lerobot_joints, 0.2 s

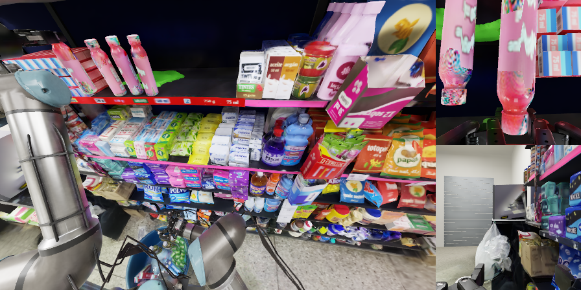R joints 136 -29 99 -250 -54 -180, 291 433 897, 14 99 0, 99 -14 0, 87. L joints 113 -80 32 -125 -112 5, 530 556 1742, 99 3 -10, -2 100 4, 33. Camera 80 -16 1773, 69 16 -70, 15 -99 -8
{"right_j1.pos": 136.5, "right_j2.pos": -28.7, "right_j3.pos": 98.8, "right_j4.pos": -249.9, "right_j5.pos": -54.3, "right_j6.pos": -179.9, "right_grip.pos": 100, "left_j1.pos": 113.3, "left_j2.pos": -79.9, "left_j3.pos": 32.0, "left_j4.pos": -125.4, "left_j5.pos": -112.0, "left_j6.pos": 4.8, "left_grip.pos": 37}

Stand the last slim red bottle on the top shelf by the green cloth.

{"right_j1.pos": 136.5, "right_j2.pos": -28.7, "right_j3.pos": 98.8, "right_j4.pos": -249.9, "right_j5.pos": -54.3, "right_j6.pos": -179.9, "right_grip.pos": 100, "left_j1.pos": 108.5, "left_j2.pos": -74.7, "left_j3.pos": 23.5, "left_j4.pos": -122.0, "left_j5.pos": -107.8, "left_j6.pos": 4.9, "left_grip.pos": 0}
